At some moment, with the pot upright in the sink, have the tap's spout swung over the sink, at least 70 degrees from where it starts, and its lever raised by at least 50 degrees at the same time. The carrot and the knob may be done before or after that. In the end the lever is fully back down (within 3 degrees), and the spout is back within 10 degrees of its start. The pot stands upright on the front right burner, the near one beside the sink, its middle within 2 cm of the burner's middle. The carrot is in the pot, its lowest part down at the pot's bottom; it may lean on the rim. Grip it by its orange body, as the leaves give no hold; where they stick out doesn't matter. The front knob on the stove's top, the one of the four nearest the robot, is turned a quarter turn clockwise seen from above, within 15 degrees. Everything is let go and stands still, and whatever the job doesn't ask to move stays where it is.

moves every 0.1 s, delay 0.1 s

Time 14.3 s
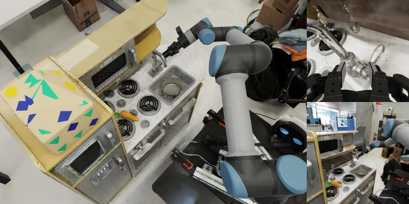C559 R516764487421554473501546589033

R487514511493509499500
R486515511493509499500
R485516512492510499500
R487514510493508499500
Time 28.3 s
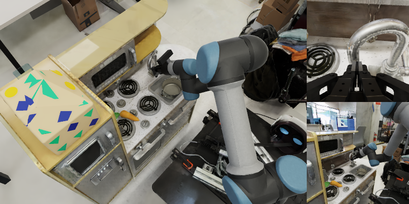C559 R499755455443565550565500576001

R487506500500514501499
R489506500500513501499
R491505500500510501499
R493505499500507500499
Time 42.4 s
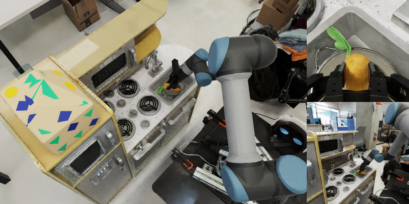C559 R522790450443581490496509600029

R499509500
R499506500
R499504500
R499502500500500500519
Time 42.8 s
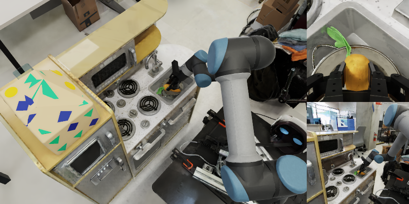C559 R522792450443581490496509600029

R499501501500500500519
R499500500500500500519
R499500500500500500519
R499499500500500500514
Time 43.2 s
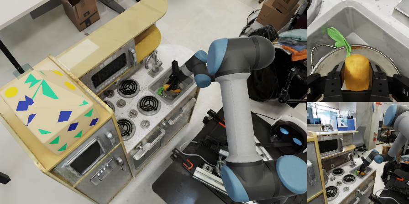C559 R522793450443581490496509600048

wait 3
R502494500
R504488501
R504488501
R506483502
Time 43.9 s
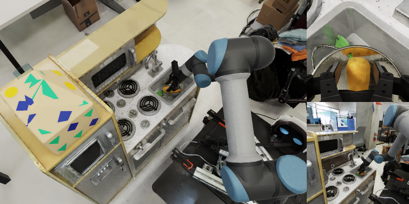C559 R521792450443581490496509599048

R507480502
R507482502
R507479502
R508478502
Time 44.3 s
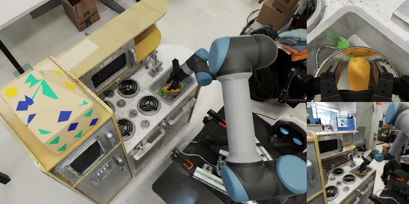C559 R523788450443581490496509599048

R507481502
R507479502
R507478502
R506481502
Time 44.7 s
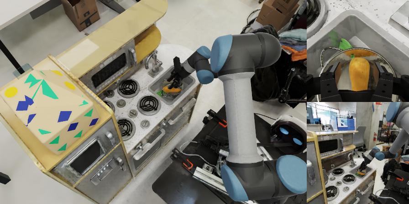C559 R524784450443581490496509599048

R505485502
R504489502
R503492502
R503494502
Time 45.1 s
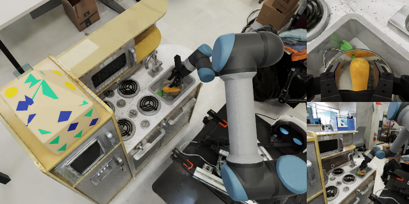C559 R524781450442581490496509599048

R503496501
R502498501
hold
hold
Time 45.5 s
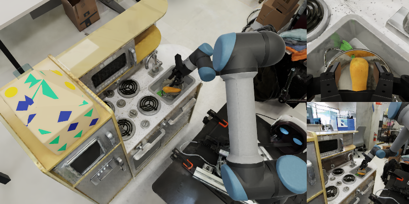C559 R525780451442581490496509600048

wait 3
R500503501500500498500
R501506506500499492500
R504510513501499483500
R506512520502499473500
R508511527503500465500
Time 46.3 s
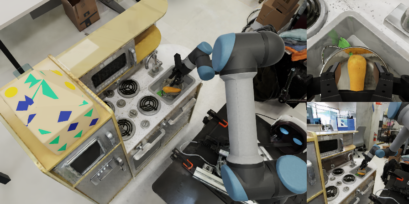C559 R526781453450586491497509600048

R510506533505500460500
R510499535507501460500
R509493533508501463500
R507491526507501471500
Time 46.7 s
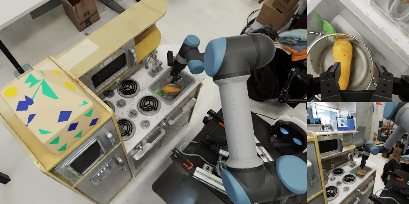C559 R529782461480598495499504600048

R504493517505501481500
R501497509503501489500
R500500504501501494500
R499503501
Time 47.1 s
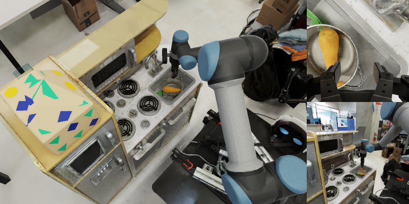C559 R530779466495600500500500600048

R499504499
R498505499
R498504498
R499503498
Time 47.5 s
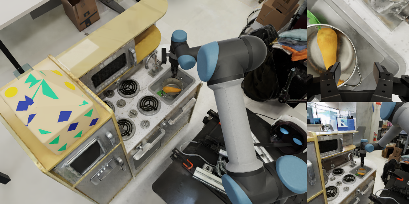C559 R530780466497600500501500600048

R499502499
hold
hold
hold
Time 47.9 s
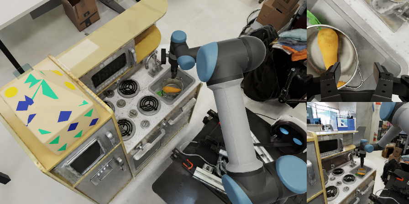C559 R529781465497600500501500600048

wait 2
R499505500500497500476
R498511499500495500476
R498513499500494500476
R498517499500495500490
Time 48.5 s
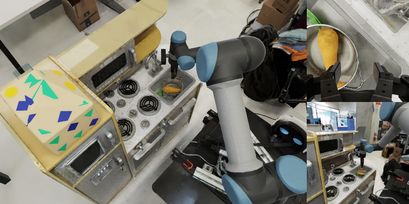C559 R529782465497600499498500600033

R498519499500496500491
R498516500
R498518500
R498519500
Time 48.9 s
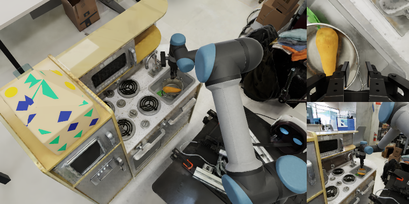C559 R529786465497600499495501600024

R498517500
R499519500
R499520500
R499518501
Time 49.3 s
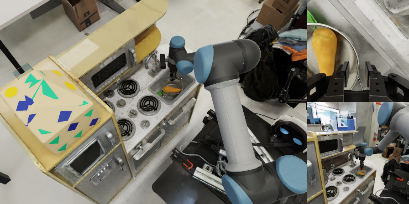C559 R529790465497600499495501600024

R499516501
R499514501
R499511501
R499508500
